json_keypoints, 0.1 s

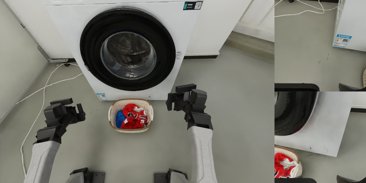R 375 -265 277, 83 25 -50, 25 -96 -7, 73. L 314 312 224, 77 14 -62, 19 -98 1, 73. Camera 36 -73 844, 60 3 -80, 1 -100 -3
{"right": {"points": [276.1, -294.9, 337.5, 363.4, -219.9, 280.2, 386.9, -309.3, 273.8]}, "left": {"points": [220.9, 294.3, 298.6, 322.6, 265.7, 224.9, 304.7, 357.4, 224.0]}}

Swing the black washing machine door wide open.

{"right": {"points": [309.6, -316.9, 345.0, 383.2, -219.8, 303.8, 427.2, -300.9, 295.3]}, "left": {"points": [204.6, 313.8, 282.7, 309.9, 296.8, 210.6, 282.5, 386.1, 210.1]}}
